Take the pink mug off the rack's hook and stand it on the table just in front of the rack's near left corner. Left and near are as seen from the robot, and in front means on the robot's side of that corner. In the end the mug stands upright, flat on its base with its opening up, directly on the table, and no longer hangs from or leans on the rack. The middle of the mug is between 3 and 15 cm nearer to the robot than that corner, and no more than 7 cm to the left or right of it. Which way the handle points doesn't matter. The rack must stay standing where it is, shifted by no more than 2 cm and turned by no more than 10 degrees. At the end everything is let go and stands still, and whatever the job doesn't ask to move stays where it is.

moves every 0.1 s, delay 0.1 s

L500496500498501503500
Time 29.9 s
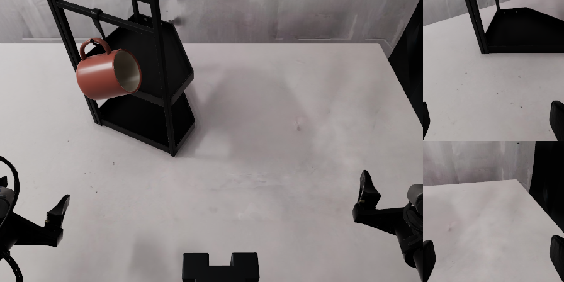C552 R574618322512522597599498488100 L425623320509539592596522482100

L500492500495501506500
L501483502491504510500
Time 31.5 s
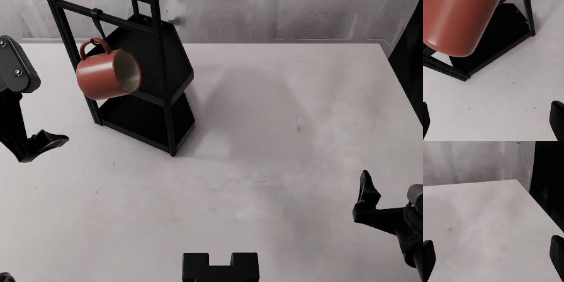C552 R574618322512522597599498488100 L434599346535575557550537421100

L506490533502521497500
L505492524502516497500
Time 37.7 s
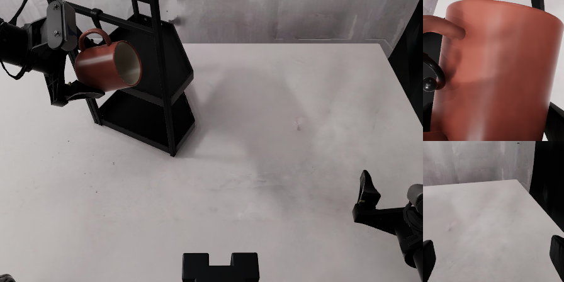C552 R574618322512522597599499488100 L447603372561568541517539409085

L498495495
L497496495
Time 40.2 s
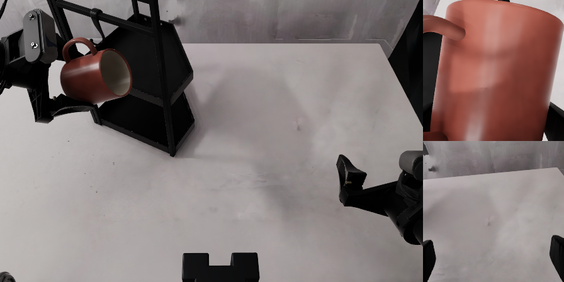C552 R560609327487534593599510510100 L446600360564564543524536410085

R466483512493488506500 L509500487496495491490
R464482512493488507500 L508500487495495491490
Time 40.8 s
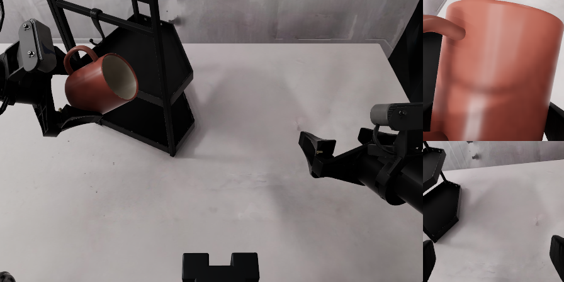C552 R542601332464542583593523529100 L449600353569557544535527410085

R472489508495493503500 L506500493497496493490
R467488508495492503500 L506500492496496492490
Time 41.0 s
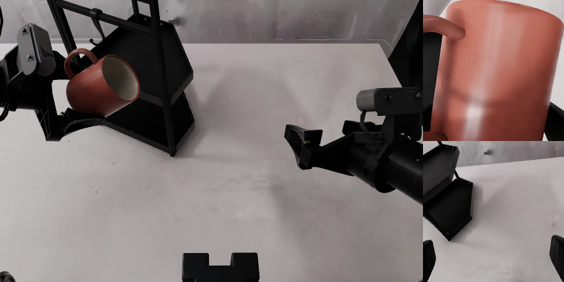C552 R538599333461544581592525531100 L450600352570555545537525411085

R459486509494491504500 L507501491496495491490
R470489506496493503500 L505501494496496493490
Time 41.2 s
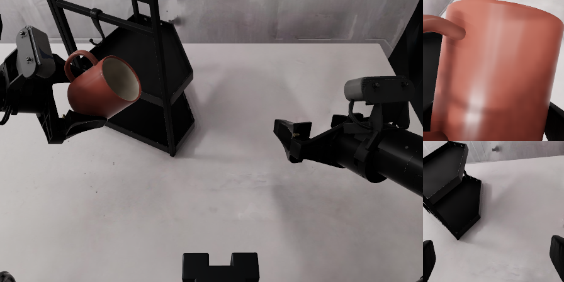C552 R533598334457545578590527534100 L451601351571554546540523411085

R469490505496494503500 L506501494496497493490
R465490504496493503500 L506501493496496492490
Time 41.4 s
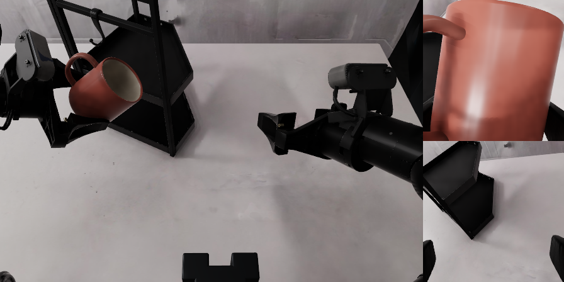C552 R528596335452546575588530537100 L452601350572552546542520412085

R458488504495492504500 L507501491496496491490
R470491504497494502500 L505501493497497493490
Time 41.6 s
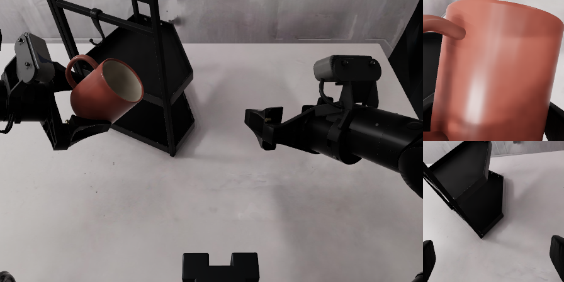C552 R522594336448547571586533540100 L453601349573550547545517412085

R469491502497494502500 L505501494497497493490
R464492501496493503500 L506501493497496492490
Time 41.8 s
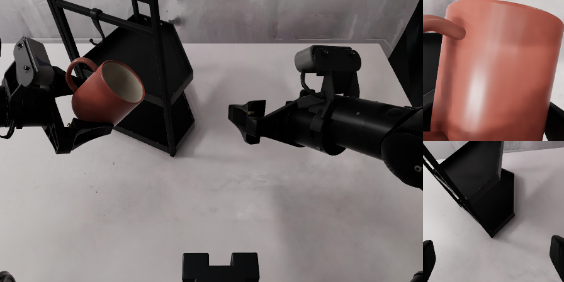C552 R516594337445549568584534543100 L453601347574547548548513413085

R457489500496492504500 L507501491496496491490
R468492500497494503500 L505500494497497493490
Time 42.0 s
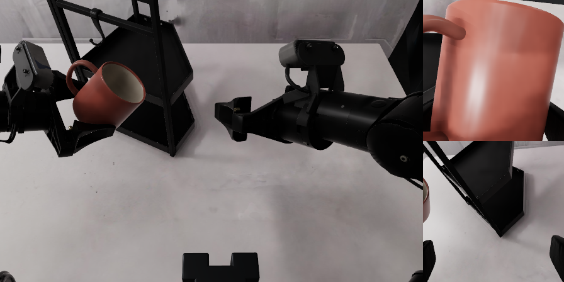C552 R509592337441550564581536546100 L454602346575544549550510414085

R467492498496495504500 L505501494497497493490
R463491497496494504500 L506501493497497492490
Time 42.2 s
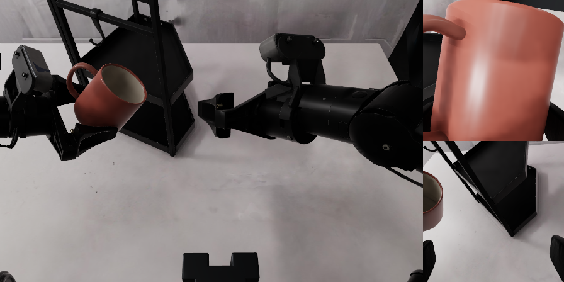C552 R504591336439550561579539548100 L455602345575542550552508415085

R457489495496493505500 L507501491496496491490
R468492496497495503500 L505501493497497493490
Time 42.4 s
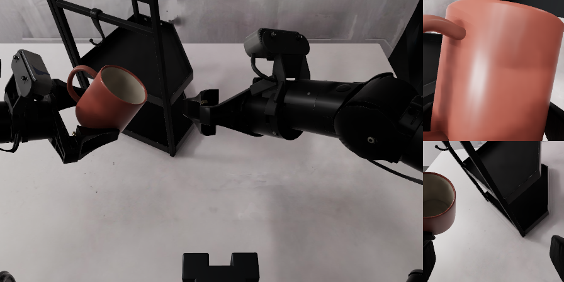C552 R498590336435550558576541550100 L456602344576540551554504416085

R469493495497496503500 L505501493497497493490
R470493494497496504500 L506501493497498493490
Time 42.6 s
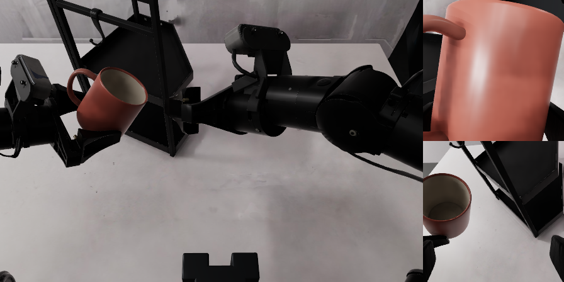C552 R494589335433550555575543551100 L456602343576538552556502417085

R470493494498496503500 L506500493497498493490
R474494495499496502500 L505500494498498494490
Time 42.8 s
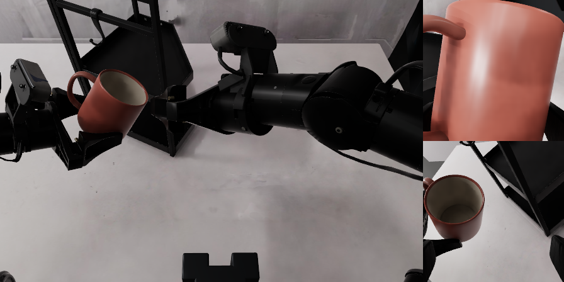C552 R489588334431550553573546551100 L457603342577536553557499418085

R478494496499497502500 L505500495498499494490
R484494498500498502500 L504500496498500495490
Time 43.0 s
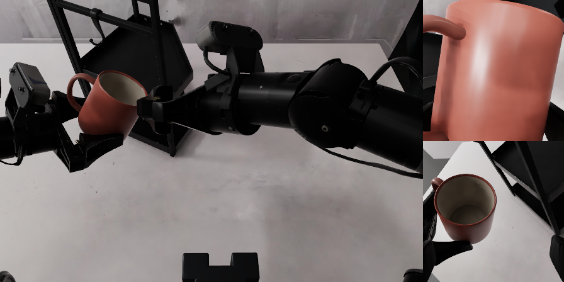C552 R484588332429550550571548552100 L457603341577534554559496419085

R487495499500498502500 L504500495498500496490
R489496499 L505500495498500496490
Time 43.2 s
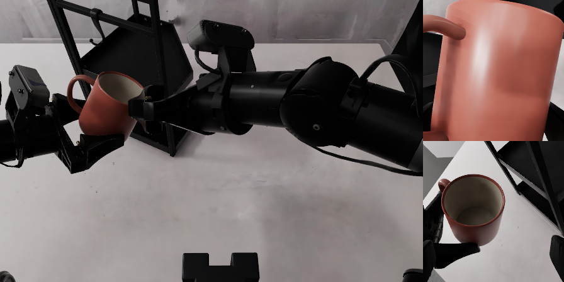C552 R482587332429550549570548552100 L457603341577533554559494420085

R488495498500498501500 L504500495498499496490
R488495498 L504500495498499496490
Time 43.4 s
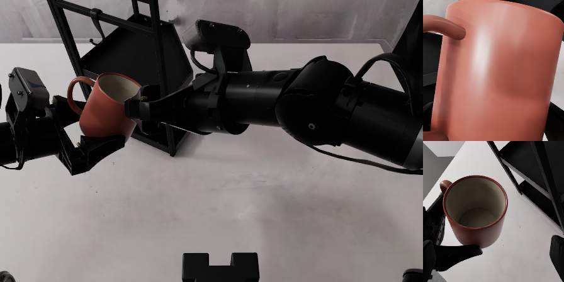C552 R481587332428550549570548553100 L457603340577532555560493420085

R489495498500498502500 L504500495498500496490
R489496497 L504500495498500496490
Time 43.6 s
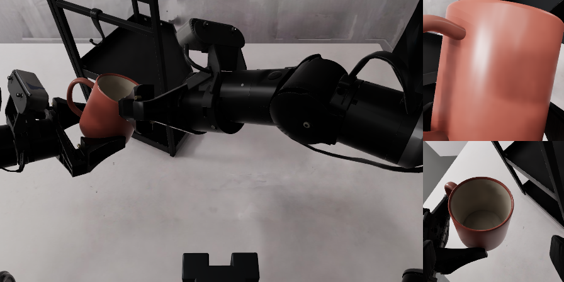C552 R480587332428549548569549553100 L458603340577531556561492421085

R492496498 L504500496498500497490
R494496499 L504499497
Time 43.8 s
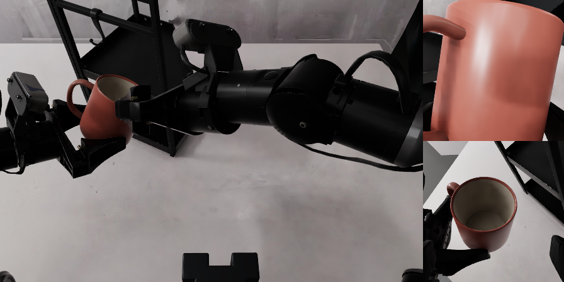C552 R478587331427549547568550554100 L458603339577531556561491421085

R496497501 L503499498
R497497501 L503500498
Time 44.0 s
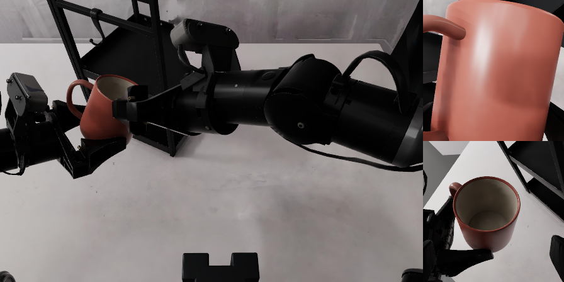C552 R478587331427549547568550553100 L458603339577530556561490422085

R497497501 L502500498
R497496501 L502500498
R498497501 L502500498
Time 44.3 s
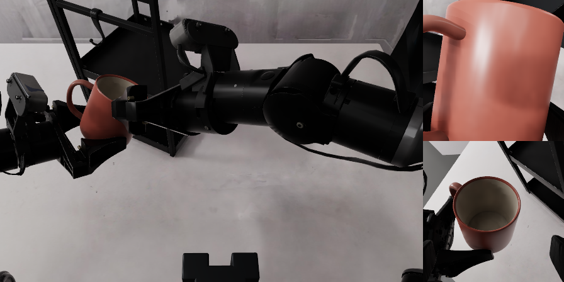C552 R478586331427549547568550554100 L458603339577530556561490422085

R499498501 L502500498
L502500499
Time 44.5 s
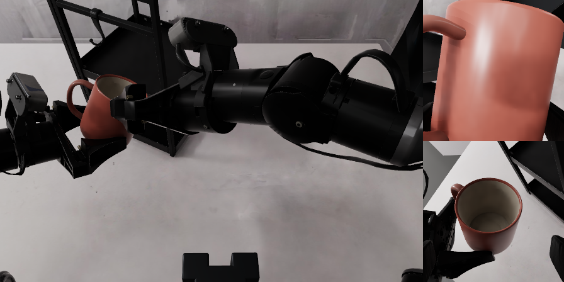C552 R478586331427549547568550554100 L458603339577530556561489422085

hold
hold
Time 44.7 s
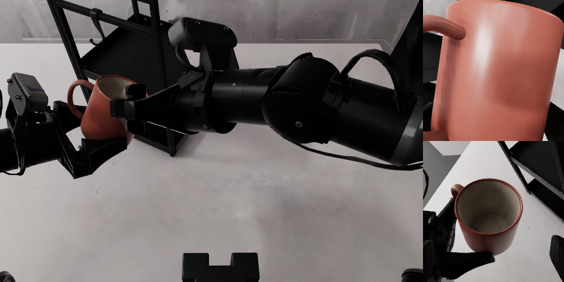C552 R477586331427549547568550554100 L458603339577530556561489421085

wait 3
R492504505500500501500
R484509511500500503500
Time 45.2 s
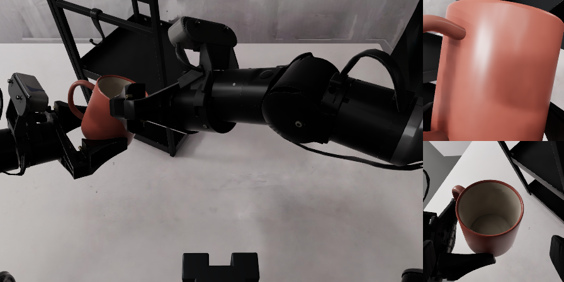C552 R477586331426548547568550554100 L459603338578530555561489421085

R477512516501501504500
R475513517501501504500
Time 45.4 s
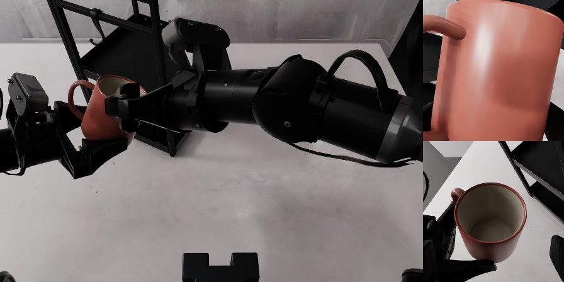C552 R473589334426547548567551554100 L459603338578530555561489421085

R477510515500501504500
R481508513
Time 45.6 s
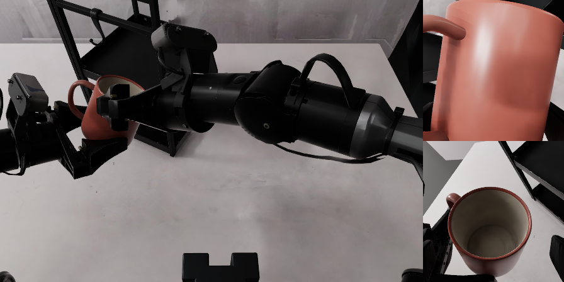C552 R470591336425546548567552554100 L459603338578530555561489421085

R484506510
R487505508
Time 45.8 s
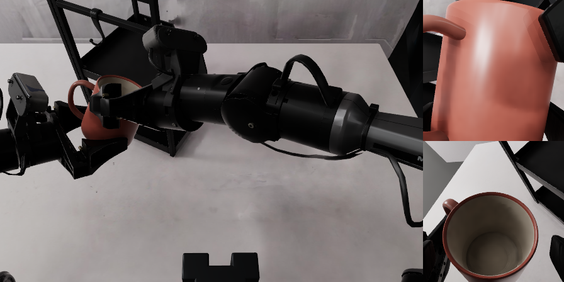C552 R466593339425545548566552554100 L459603338578530555561489421085

R490504506
R492504505
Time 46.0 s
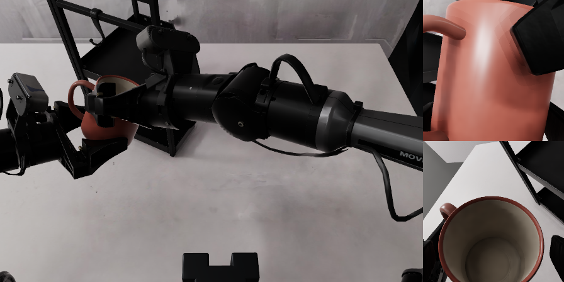C552 R464594340425545549566552554100 L459603338578530555561489421085

R493503504
R493503504
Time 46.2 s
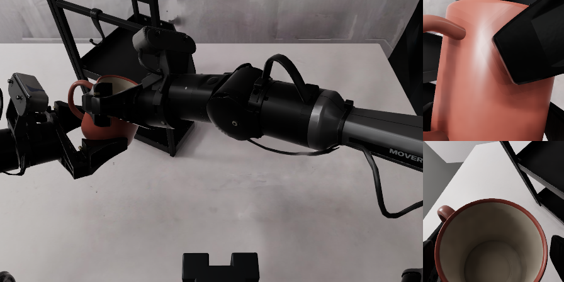C552 R463594341425545549566552554100 L459603338578530555561489421085

R495502503
R497501501
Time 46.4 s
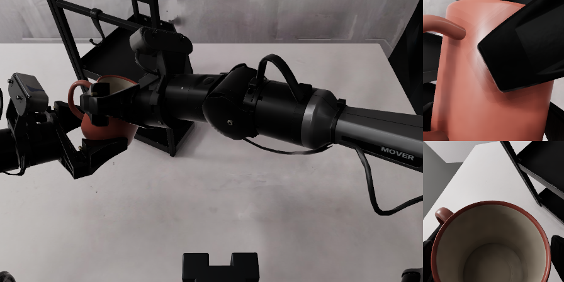C552 R462595341425545549566552554100 L459603338578530555561489421085

hold
R501498499500500500460
